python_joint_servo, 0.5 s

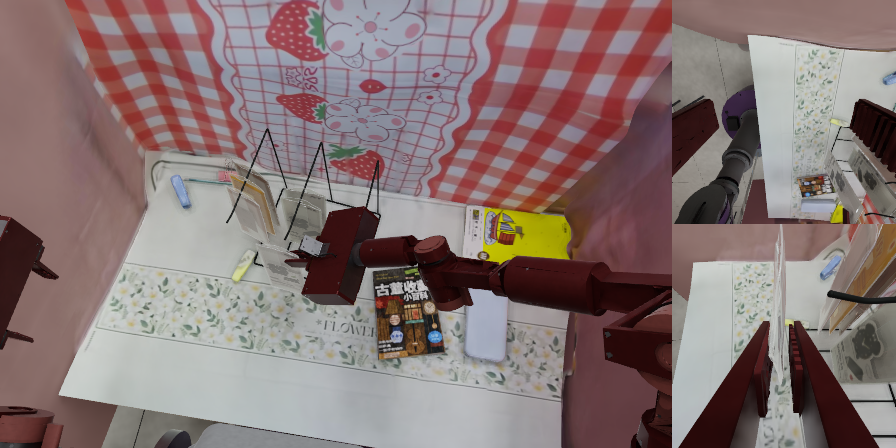R joints 49 96 -47 -104 -110 13 -119, 403 80 261, 9 74 -66, 99 -15 -3, 9. L joints 75 -69 -88 -116 -157 74 -98, 227 441 385, 1 1 -100, 100 -1 1, 92. Camera 85 -44 1146, 41 6 -91, 14 -99 0
right.servo_j([0.853, 1.675, -0.828, -1.810, -1.924, 0.224, -2.084])
right.gripper.move(0.009)
left.servo_j([1.311, -1.196, -1.539, -2.029, -2.738, 1.288, -1.710])
left.gripper.move(0.092)

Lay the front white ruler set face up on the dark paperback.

right.servo_j([0.912, 1.708, -0.855, -1.808, -1.936, 0.309, -2.009])
right.gripper.move(0.000)
